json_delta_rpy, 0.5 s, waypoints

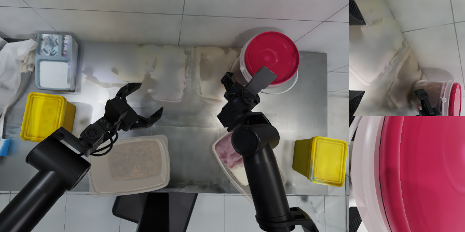R 562 -113 22, 63 -21 -75, -32 -95 -1, 103. L 389 185 79, 76 -39 -51, -46 -89 0, 103. Camera 292 103 699, 8 -2 -100, 34 -94 4

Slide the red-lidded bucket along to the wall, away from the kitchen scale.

{"right": {"position": {"x": 47.6, "y": -58.6, "z": 2.5}, "rotation": {"roll": -0.5, "pitch": -0.4, "yaw": -1.3}}, "left": {"position": {"x": 0.0, "y": -0.1, "z": 0.0}, "rotation": {"roll": 0.1, "pitch": 0.1, "yaw": 0.0}}}
